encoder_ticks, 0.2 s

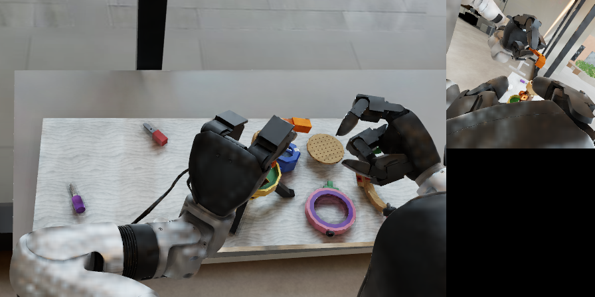R joints -30 -60 47 -3 50 -19 -9, 301 -68 228, -23 97 -2, 86 21 47, 31, tips -21 80 124, -19 118 116, -53 60 56. L joints -52 55 -83 -29 12 34 86, 291 21 262, 72 -69 -9, -4 -17 98, 5, tips 0 77 124, -1 88 127, 42 40 58. Camera -135 202 780, 61 -16 -78, -8 -99 14
1702,1370,2580,2016,2613,1834,1950,31,-21,80,124,-19,118,116,-53,60,56,1452,2679,1109,1717,2181,2433,3024,5,0,77,124,-1,88,127,42,40,58

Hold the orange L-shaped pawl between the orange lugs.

1723,1396,2579,2003,2673,1840,1942,27,-21,80,124,-19,118,116,-53,60,56,1560,2595,1151,1760,2262,2420,3069,0,0,76,124,-1,88,127,42,40,58
